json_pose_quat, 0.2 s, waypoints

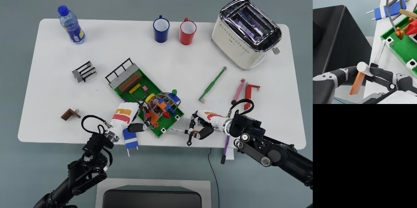R 352 -132 139, -37 61 -70, 93 20 -32, 14, tips -8 114 203, -9 152 205, -16 119 145, -37 123 145, -55 128 144. L 391 26 179, 9 -78 -62, 99 2 11, 17, tips -16 125 183, -11 171 183, 1 134 131, 21 141 129, 39 150 128. Camera 182 -12 1023, 29 1 -96, 4 -100 0
{"right": {"position": [0.352, -0.132, 0.139], "rotation": [0.373, -0.622, -0.680, -0.107], "gripper": 0.014, "thumb": [-0.008, 0.114, 0.203], "index": [-0.009, 0.152, 0.205], "middle": [-0.016, 0.119, 0.145], "ring": [-0.037, 0.123, 0.145], "little": [-0.055, 0.128, 0.144]}, "left": {"position": [0.391, 0.026, 0.179], "rotation": [0.344, 0.646, 0.628, -0.266], "gripper": 0.017, "thumb": [-0.016, 0.125, 0.183], "index": [-0.011, 0.171, 0.183], "middle": [0.001, 0.134, 0.131], "ring": [0.021, 0.141, 0.129], "little": [0.039, 0.150, 0.128]}}

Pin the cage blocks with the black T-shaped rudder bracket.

{"right": {"position": [0.351, -0.125, 0.169], "rotation": [0.361, -0.670, -0.634, -0.137], "gripper": 0.000}, "left": {"gripper": 0.000}}
